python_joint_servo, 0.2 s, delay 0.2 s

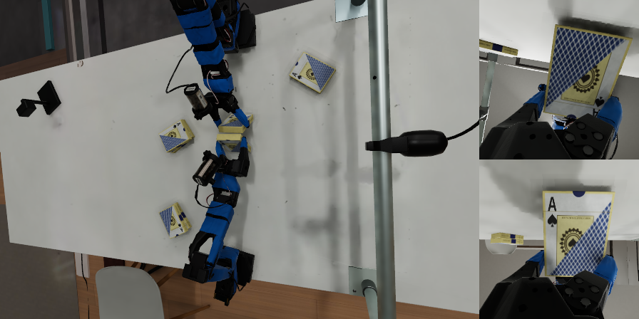R joints 6 -19 73 -25 94, 5 -69 66, 5 86 -50, -100 4 -2, 65. L joints -2 24 22 -22 104, -25 -34 72, -9 -91 -40, 98 -2 -18, 66. Camera -251 -32 645, 36 7 -93, -93 -1 -36
right.servo_j([0.109, -0.323, 1.276, -0.428, 1.639])
right.gripper.move(0.065)
left.servo_j([-0.037, 0.419, 0.378, -0.390, 1.816])
left.gripper.move(0.066)

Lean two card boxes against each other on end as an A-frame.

right.servo_j([0.101, -0.312, 1.273, -0.426, 1.638])
right.gripper.move(0.024)
left.servo_j([-0.025, 0.440, 0.370, -0.406, 1.807])
left.gripper.move(0.026)
